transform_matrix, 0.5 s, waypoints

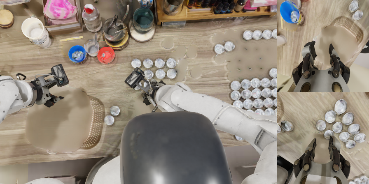R 348 2 46, 28 34 -90, 76 -65 0, 42. L 338 324 102, 19 -41 -89, -91 -42 0, 42. Camera 139 39 1342, 16 0 -99, -1 -100 0
right matrix: 0.585 0.761 0.281 0.348 0.683 -0.649 0.336 0.002 0.438 -0.005 -0.899 0.046; gripper: 0.042
left matrix: 0.376 -0.907 0.187 0.338 -0.809 -0.420 -0.410 0.324 0.451 0.003 -0.892 0.102; gripper: 0.042

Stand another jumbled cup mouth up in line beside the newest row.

right matrix: 0.109 0.992 0.056 0.305 0.892 -0.123 0.435 0.064 0.439 0.003 -0.898 0.066; gripper: 0.043
left matrix: 0.376 -0.908 0.187 0.338 -0.809 -0.420 -0.411 0.324 0.451 0.003 -0.892 0.102
